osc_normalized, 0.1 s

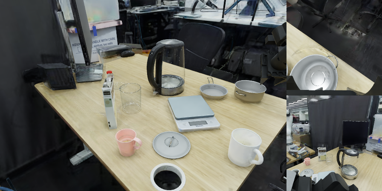R 385 -292 90, 41 -57 -71, -81 -59 1, 48. Camera 207 536 443, 66 -57 -50, -67 -74 -4

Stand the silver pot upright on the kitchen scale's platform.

[0.001, 0.000, 0.005, 0.000, 0.000, 0.000, -0.28]
